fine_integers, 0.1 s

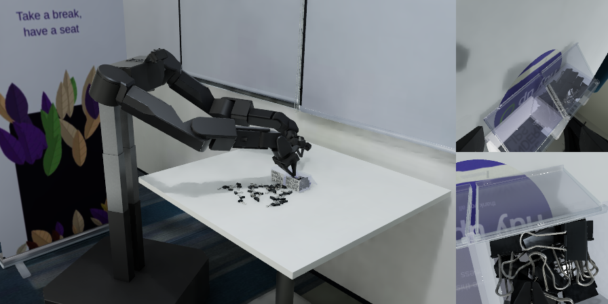R 623 98 57, 38 25 -89, 71 -69 11, 1. L 598 263 58, 40 -72 -56, 62 -24 75, 60. Camera 987 -1670 802, -32 88 -34, 94 34 0
62338,9751,5712,-27297,-11946,-6992,116,59831,26341,5787,19313,9843,420,6015

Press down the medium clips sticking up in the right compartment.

64095,9427,7098,-26870,-11581,-8522,116,59834,26359,5790,19316,9851,431,6052
